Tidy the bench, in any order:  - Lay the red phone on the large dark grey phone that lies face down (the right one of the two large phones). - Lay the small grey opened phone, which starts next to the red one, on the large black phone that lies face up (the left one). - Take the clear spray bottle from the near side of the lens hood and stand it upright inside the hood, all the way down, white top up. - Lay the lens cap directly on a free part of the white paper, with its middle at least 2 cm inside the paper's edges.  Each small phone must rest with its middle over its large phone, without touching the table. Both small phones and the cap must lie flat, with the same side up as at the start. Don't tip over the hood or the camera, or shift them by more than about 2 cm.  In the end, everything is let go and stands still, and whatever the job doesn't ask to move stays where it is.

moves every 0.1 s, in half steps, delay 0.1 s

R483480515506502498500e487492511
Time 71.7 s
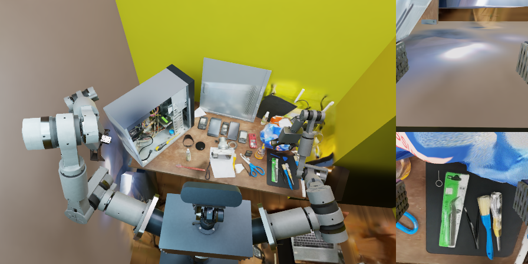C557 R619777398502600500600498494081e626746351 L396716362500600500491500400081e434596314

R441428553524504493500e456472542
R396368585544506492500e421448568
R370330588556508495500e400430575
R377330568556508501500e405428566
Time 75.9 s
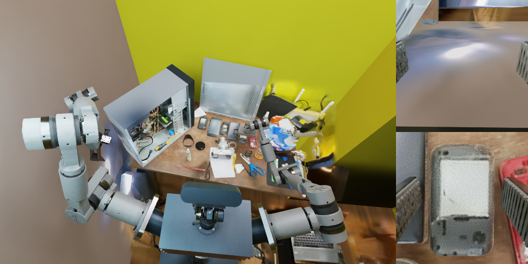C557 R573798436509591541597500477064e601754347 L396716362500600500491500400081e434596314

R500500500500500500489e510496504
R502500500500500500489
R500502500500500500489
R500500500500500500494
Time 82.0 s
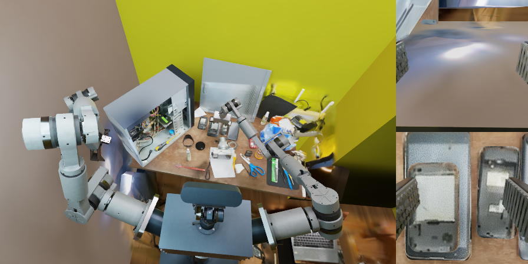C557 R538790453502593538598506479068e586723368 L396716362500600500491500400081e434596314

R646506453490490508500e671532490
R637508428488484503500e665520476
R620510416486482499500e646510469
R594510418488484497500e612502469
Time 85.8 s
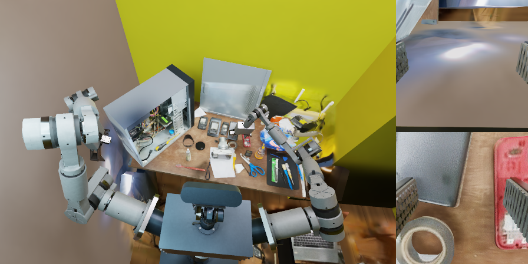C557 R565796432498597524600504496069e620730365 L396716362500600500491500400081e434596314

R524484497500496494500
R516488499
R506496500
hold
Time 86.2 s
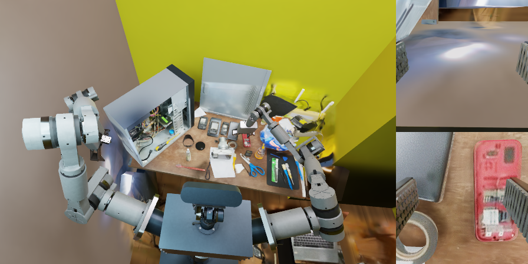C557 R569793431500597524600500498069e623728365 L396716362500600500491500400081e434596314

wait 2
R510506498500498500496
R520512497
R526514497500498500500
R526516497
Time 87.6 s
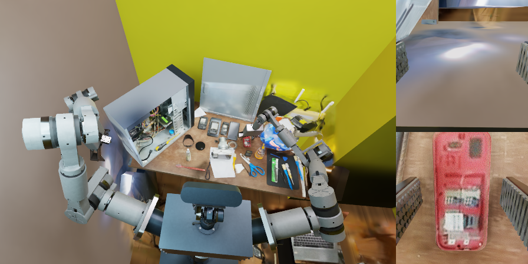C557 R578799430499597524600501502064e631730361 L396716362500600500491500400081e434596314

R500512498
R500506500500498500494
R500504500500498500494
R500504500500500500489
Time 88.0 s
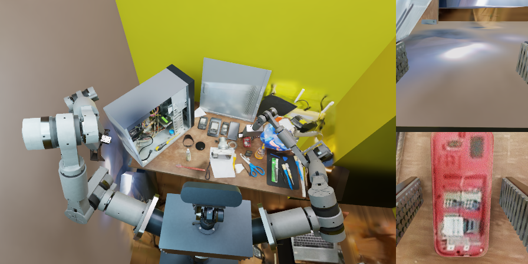C557 R578801430499597524600501503060e631731361 L396716362500600500491500400081e434596314

R500502500500500500489
R500500500500500500489
R502500500500500500489
R500502500500500500489
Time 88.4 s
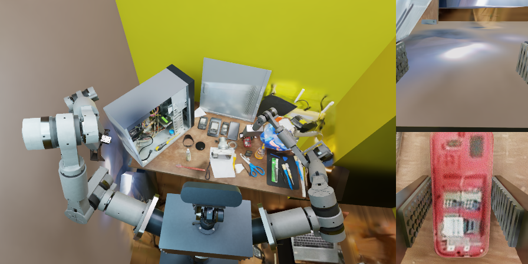C557 R578801431499597524600500503048e631731361 L396716362500600500491500400081e434596314

R500502500500500500494
R500500500500500500494
R500488500500500500494
R500476500500500500504
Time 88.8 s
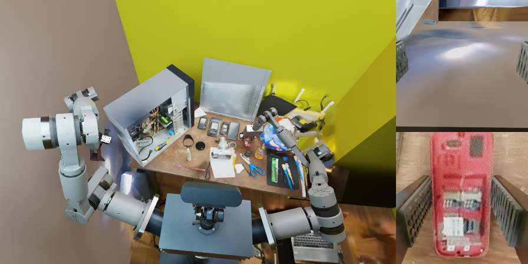C557 R579801430499597524600500503047e631731361 L396716362500600500491500400081e434596314

R500472500
R498472500
R500482500
R500492502
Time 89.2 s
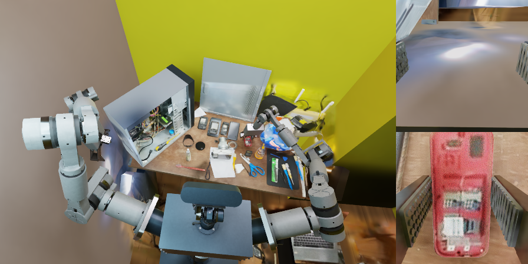C557 R578797430499597523600500503047e631730362 L396716362500600500491500400081e434596314

hold
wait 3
R491496516502504500500e484502505
R472488553506516502500e443504517
R446480580506526502500e397502527
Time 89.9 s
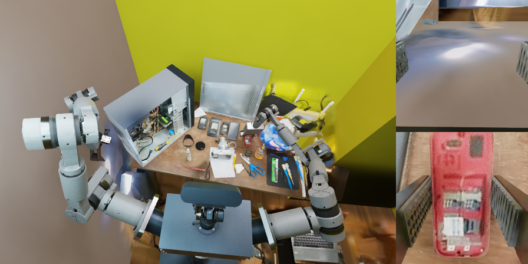C557 R578795433500597524600500499047e627729363 L396716362500600500491500400081e434596314

R424482577504530502500e364494532
R412492550498526504500e357488523
R417502518492520502500e373484512
R440504499494512500500e416486506
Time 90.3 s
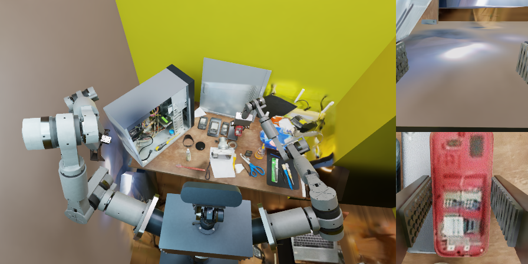C557 R564793446505597525598500479047e604728368 L396716362500600500491500400081e434596314

R470502497e466494500
R492498500
hold
hold
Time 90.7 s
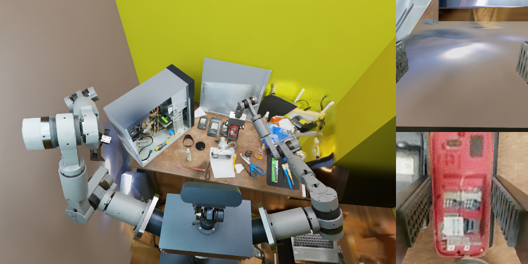C557 R558793446506597523597500476047e595727368 L396716362500600500491500400081e434596314

hold
R500510500
R500518500
R500518500
R500516500
R500512500
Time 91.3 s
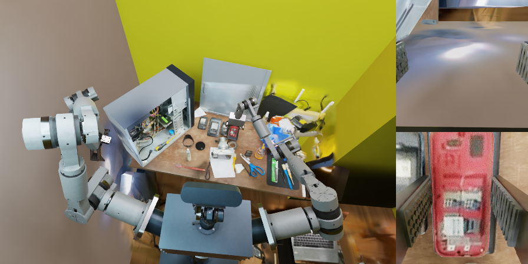C557 R558796446505597523597500476047e595728368 L396716362500600500491500400081e434596314

R500508500
R500506500
R500506500
R500506498498498500516
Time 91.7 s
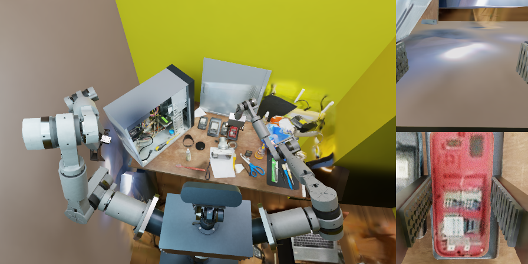C557 R558797446505597523597501475047e594728368 L396716362500600500491500400081e434596314

R500502498498498500516
R500500500500500500514
R500500500500500500505
R500488500500500500521
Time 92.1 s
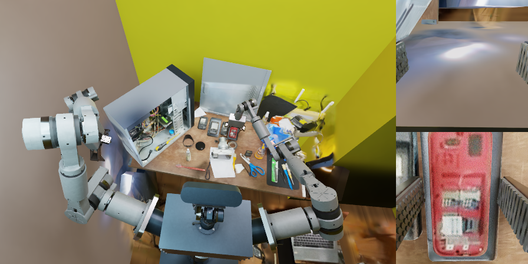C557 R559799446506597522597500476061e594728368 L396716362500600500491500400081e434596314

R500476500500500500520
R500472502500500500516
R500470502502500500506
R500482502
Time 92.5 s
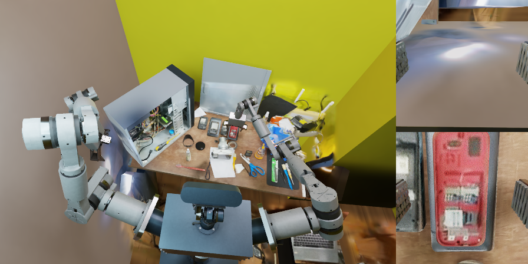C557 R559795446506597522597500476079e595727368 L396716362500600500491500400081e434596314

R500496500
hold
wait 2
R450488490498484500500e480486505
R350460457496446502500e442466509
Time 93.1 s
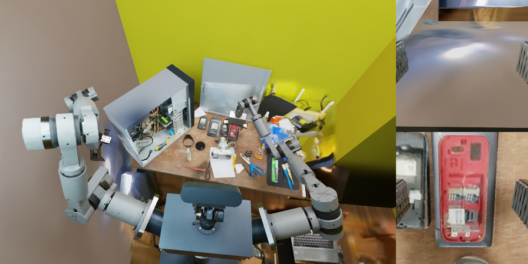C557 R557792446505597523598500478079e593726369 L396716362500600500491500400081e434596314

R283438424498420500500e416452508
R325446428500434498500e430458503
R425474466500472498500e466478500
R486494495
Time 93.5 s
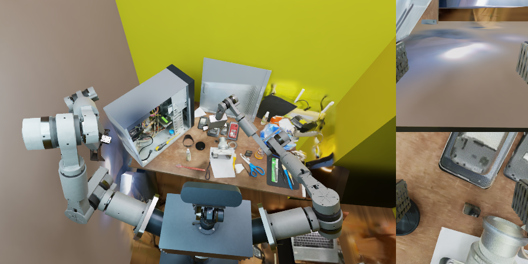C557 R523782433495597522597500522079e581719370 L396716362500600500491500400081e434596314

hold
hold
hold
R455524472498480500500e484506491
R374566416496442500500e449514476
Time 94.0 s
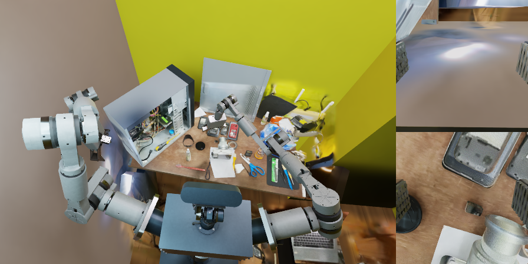C557 R521783432495598521597500525079e580718369 L396716362500600500491500400081e434596314

R361574397496436500500e441514471
R429538443498470500500e469508485
R487508487
hold
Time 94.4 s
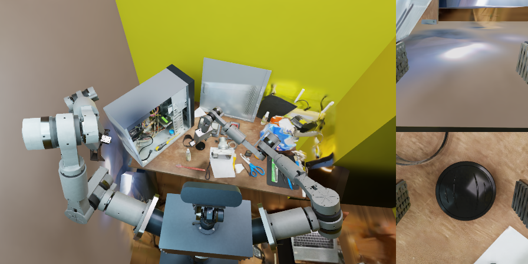C557 R502794418489598516584500554079e572721365 L396716362500600500491500400081e434596314

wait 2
R502512500
R504522500
R504524500
R506522498
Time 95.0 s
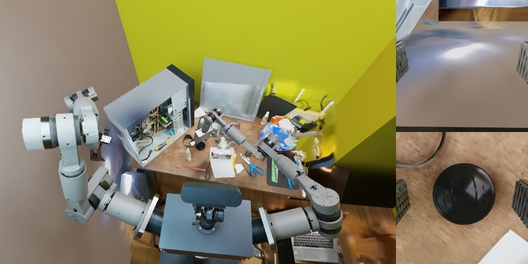C557 R502796419489598517585501553079e572721365 L396716362500600500491500400081e434596314

R504514498
R502512500e508490506
R500516500e506488508
R504516502
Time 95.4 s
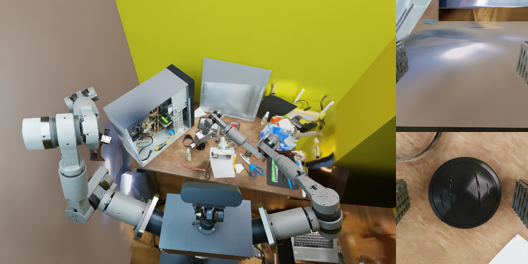C557 R502800418488598516585501553079e573722365 L396716362500600500491500400081e434596314

R502510500
R500506500500500500494
R500504500500500500494
R500502500500500500494
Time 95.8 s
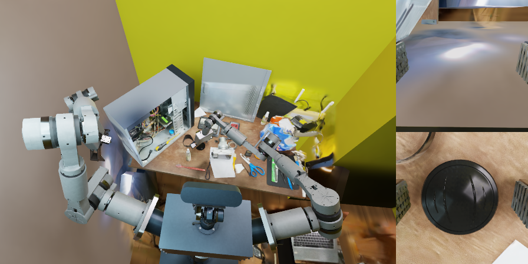C557 R503801419489598517585501553074e574721365 L396716362500600500491500400081e434596314

R500502500500500500489
R500500500500500500489
R500500500500500500489
R500500500500500500489
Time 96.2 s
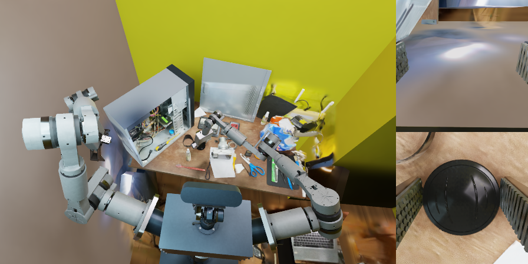C557 R503801419489598517585501553061e574721365 L396716362500600500491500400081e434596314

R500500500500500500494
R500500500500500500494
R500488500500500500494
R500476500500500500504
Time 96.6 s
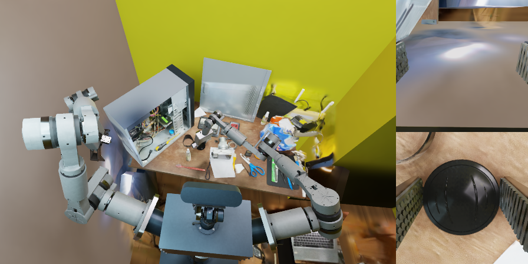C557 R503801419489598517585501553061e574721366 L396716362500600500491500400081e434596314

R500472500e507476514
R498470502e507472514
R504480504
R502492502
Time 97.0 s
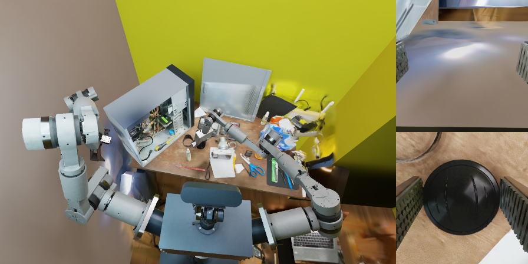C557 R503796418489598517585501553061e575718367 L396716362500600500491500400081e434596314

hold
hold
hold
R500494500e504498502
R500478500504502502500e516494507
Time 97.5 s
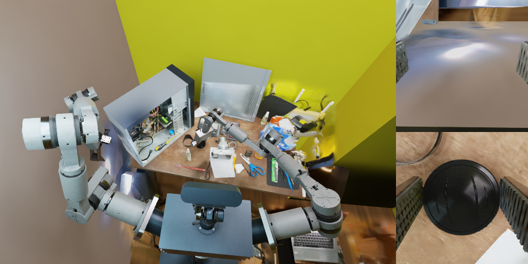C557 R503796418489598517585501553061e576717368 L396716362500600500491500400081e434596314

R502458496506504506500e533490514
R507444488506504508500e547484520
R517440475506504506500e557478523
R528442455504502504500e565474523
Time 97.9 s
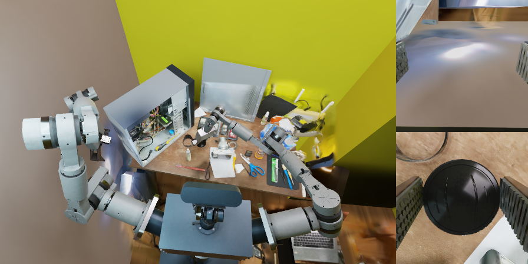C557 R504785415485597521587503550061e584714371 L396716362500600500491500400081e434596314

R541450438e571472521
R556462423e573470519
R568476413498498496500e571468515
R576486413496498492500e564468511
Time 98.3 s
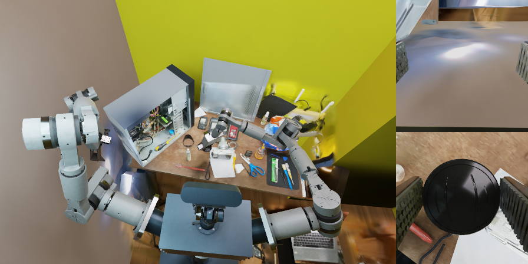C557 R512777401484597521587504549061e596709375 L396716362500600500491500400081e434596314

R574492423496498492500e554472507
R561498441496498492500e542480504
R540500466e526488501
R515498489e512494501
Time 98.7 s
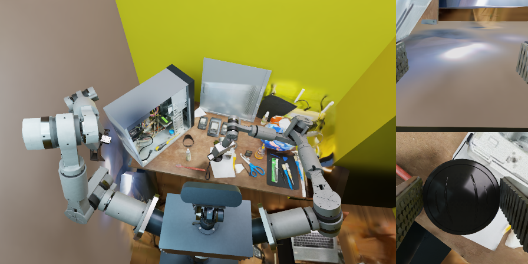C557 R526776386489598517586501550061e606704377 L396716362500600500491500400081e434596314

R504498498
hold
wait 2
R504526496e504506498
R515582481e516520493
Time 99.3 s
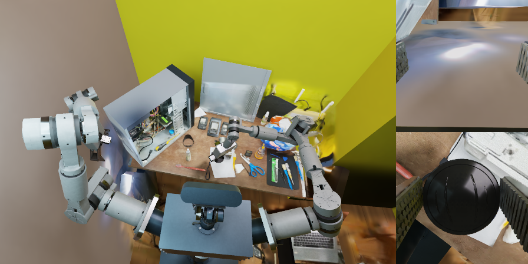C557 R527776385489598518586500551061e608704376 L396716362500600500491500400081e434596314

R528620463500502498500e525532489
R530600463e518526491
R515546481e510512496
R504510494
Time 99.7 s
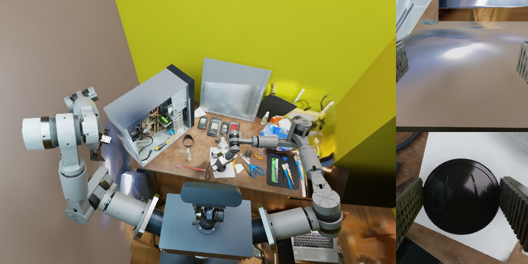C557 R532796379491598518587499550061e611709375 L396716362500600500491500400081e434596314

hold
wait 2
R500512500
R500524500
R498522500
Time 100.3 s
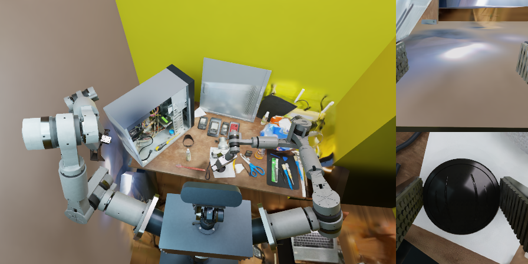C557 R531797380490598518587500550061e611709375 L396716362500600500491500400081e434596314

R500516498
R500508500
R500506500
R500506500
